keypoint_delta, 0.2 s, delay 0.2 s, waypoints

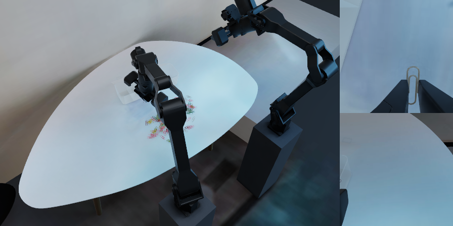R 202 814 1077, -50 66 56, 75 1 66, 86. L -98 1009 901, -7 98 16, 75 16 -64, 5. Camera 1077, 0 77 63, 100 0 0

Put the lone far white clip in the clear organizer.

R500500500497499497504499503 L510485580487483567489481545
